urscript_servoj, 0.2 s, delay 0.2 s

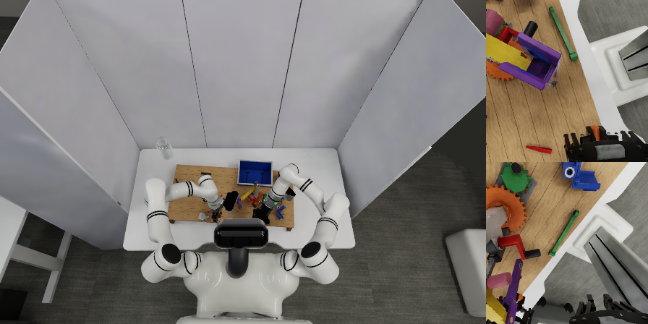R joints 51 89 -117 -75 -83 -94 283, 222 -74 234, -41 39 -82, -81 -57 14, 21. L joints -69 -87 152 80 96 64 -134, 300 100 143, -5 -10 -99, -94 33 1, 13. Camera -162 13 1510, 48 -2 -87, -1 -100 2
servoj([0.8839, 1.5590, -2.0496, -1.3053, -1.4559, -1.6464, 4.9359]) # right
rq_move(165) # right
servoj([-1.1991, -1.5137, 2.6611, 1.3945, 1.6796, 1.1171, -2.3380]) # left
rq_move(200) # left

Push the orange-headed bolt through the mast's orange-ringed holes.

rq_move(166) # right
servoj([-1.1901, -1.5028, 2.6094, 1.3107, 1.6332, 1.1766, -1.9320]) # left
rq_move(255) # left
